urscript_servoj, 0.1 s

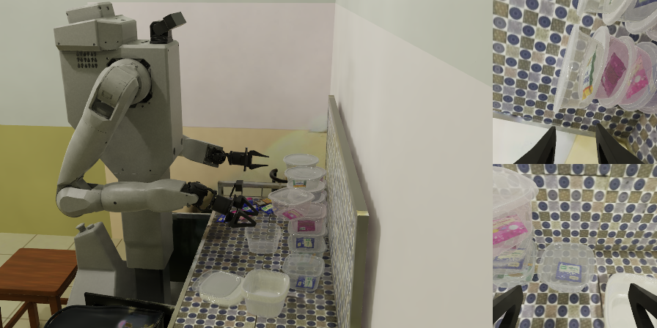R joints 30 -4 -4 125 -4 -27 1, 454 -252 254, 93 0 -36, 1 -100 2, 89. L joints -27 31 -15 -122 -50 26 -10, 459 231 287, 100 1 -6, -5 -28 -96, 34. Camera 599 -1747 996, -11 93 -34, 99 11 0
servoj([0.5235, -0.0681, -0.0645, 2.1854, -0.0659, -0.4704, 0.0158]) # right
rq_move(3) # right
servoj([-0.4709, 0.5458, -0.2615, -2.1283, -0.8806, 0.4588, -0.1719]) # left
rq_move(160) # left

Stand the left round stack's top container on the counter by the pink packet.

servoj([0.5228, -0.0692, -0.0670, 2.1896, -0.0676, -0.4751, 0.0171]) # right
servoj([-0.4246, 0.6450, -0.3116, -2.1092, -1.0374, 0.5066, -0.1488]) # left
